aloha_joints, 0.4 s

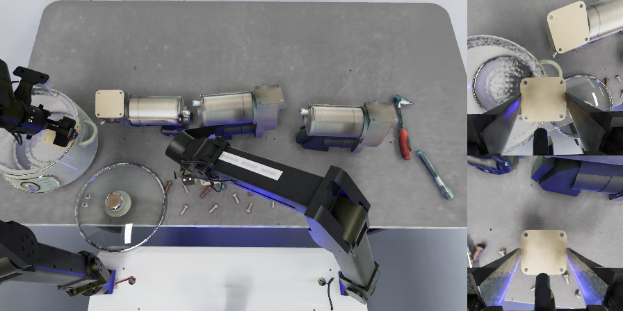R joints 58 119 91 -51 15 46, 269 42 60, 28 2 -96, 17 -99 3, 70. L joints 22 92 87 -72 11 38, 321 383 188, 23 -11 -97, -33 -94 3, 70. Camera 9 -13 861, 35 0 -94, 0 -100 0
[0.378, 1.600, 1.511, -1.260, 0.193, 0.657, 0.80, 1.015, 2.081, 1.596, -0.899, 0.258, 0.797, 0.79]

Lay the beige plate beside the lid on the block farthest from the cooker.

[0.159, 1.463, 1.382, -1.207, 0.129, 0.434, 0.63, 1.002, 1.881, 1.409, -0.874, 0.273, 0.807, 0.63]
